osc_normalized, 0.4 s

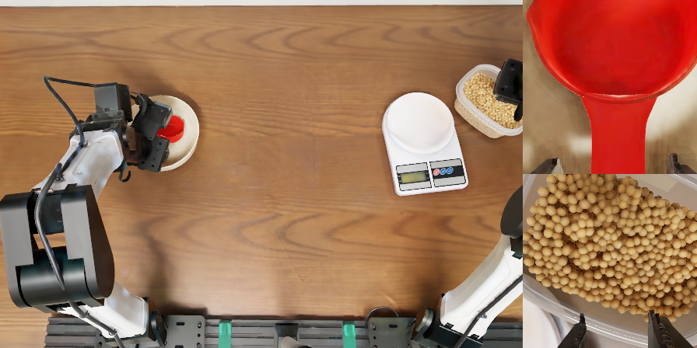R 445 -428 141, 29 -11 -95, -37 -93 0, 23. L 362 273 46, 29 -12 -95, -34 -94 1, 42. Camera 27 36 894, 32 1 -95, 1 -100 -1

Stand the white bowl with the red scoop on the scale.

[-0.092, 0.646, -0.021, 0.078, -0.017, 0.114, 0.34, -0.025, 0.011, 0.161, 0.011, -0.005, 0.001, 0.03]
